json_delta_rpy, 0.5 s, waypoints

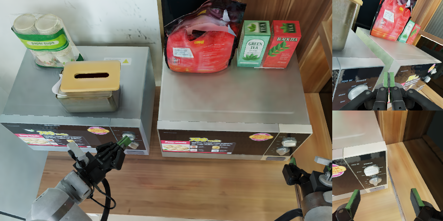R 663 -7 284, 79 26 -56, 31 -95 0, 85. L 426 493 297, 98 -17 -1, -15 -89 43, 0. Camera 236 157 1122, 37 31 -88, 55 -83 -6

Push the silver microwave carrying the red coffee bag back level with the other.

{"right": {"position": {"x": -0.1, "y": 0.1, "z": 0.0}, "rotation": {"roll": 0.0, "pitch": 0.0, "yaw": 0.1}}, "left": {"position": {"x": -22.8, "y": 122.7, "z": 21.3}, "rotation": {"roll": 25.4, "pitch": 21.9, "yaw": 20.1}}}
